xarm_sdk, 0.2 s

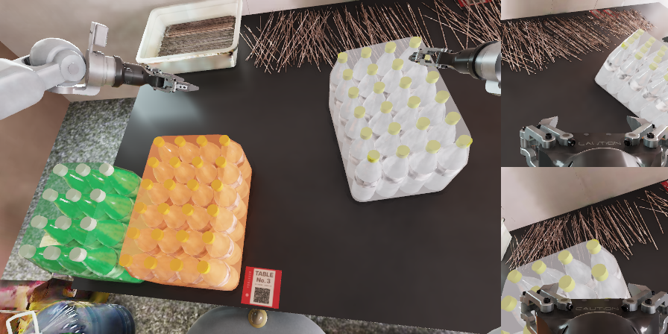R 751 -465 246, 70 27 -66, 3 -94 -35, 101. L 669 124 309, 35 -66 -67, -64 -69 34, 101. Camera 154 -211 858, 43 23 -87, 11 -97 -21
right.set_servo_cartesian([750.7, -465.1, 246.3, -152.0, -41.2, -17.8])
right.set_gripper_position(850)
left.set_servo_cartesian([669.4, 123.6, 309.3, 153.1, -41.3, -24.5])
left.set_gripper_position(848)

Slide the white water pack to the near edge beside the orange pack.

right.set_servo_cartesian([750.4, -469.0, 237.4, -152.1, -41.0, -18.0])
left.set_servo_cartesian([669.4, 123.6, 309.4, 153.1, -41.3, -24.5])
left.set_gripper_position(850)
